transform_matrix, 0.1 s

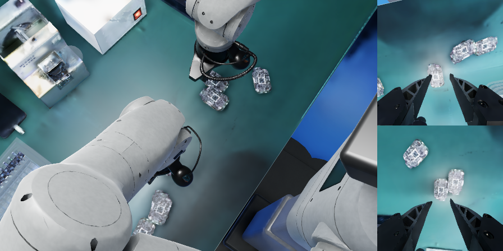R 347 -149 48, 2 1 -100, -2 100 1, 48. L 302 91 48, 0 1 -100, 18 98 1, 47. Camera 161 199 947, 16 -23 -96, -82 -58 0
right matrix: -1.000 -0.018 0.020 0.347 -0.018 1.000 0.009 -0.149 -0.020 0.009 -1.000 0.048; gripper: 0.048
left matrix: -0.983 0.183 -0.003 0.302 0.183 0.983 0.010 0.091 0.004 0.009 -1.000 0.048; gripper: 0.047

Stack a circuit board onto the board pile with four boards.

right matrix: -1.000 -0.018 0.019 0.347 -0.018 1.000 0.010 -0.149 -0.020 0.009 -1.000 0.048; gripper: 0.047
left matrix: -0.890 0.457 0.001 0.292 0.456 0.889 0.022 0.110 0.009 0.021 -1.000 0.057; gripper: 0.048
